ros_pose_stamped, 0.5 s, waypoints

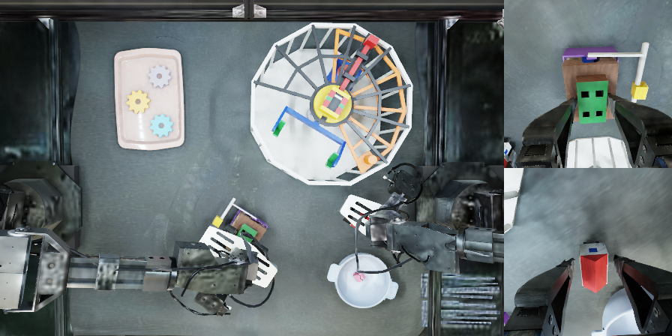R -22 -249 37, 0 -3 -100, -52 -85 2, 43. L -62 12 77, 2 -1 -100, 54 84 0, 34. Camera 113 0 897, -3 -1 -100, 0 -100 1
right_pose: {position: {x: -0.0217, y: -0.2495, z: 0.0373}, orientation: {x: 0.963, y: -0.270, z: 0.002, w: 0.013}}
right_gripper: {position: 0.0432}
left_pose: {position: {x: -0.0624, y: 0.0118, z: 0.0765}, orientation: {x: 0.281, y: 0.960, z: -0.003, w: 0.009}}
left_gripper: {position: 0.0340}

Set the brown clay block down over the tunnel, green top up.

right_pose: {position: {x: -0.0218, y: -0.2496, z: 0.0372}, orientation: {x: 0.963, y: -0.269, z: 0.003, w: 0.013}}
right_gripper: {position: 0.0436}
left_pose: {position: {x: -0.0617, y: 0.0141, z: 0.0535}, orientation: {x: 0.281, y: 0.960, z: 0.015, w: 0.009}}
left_gripper: {position: 0.0229}
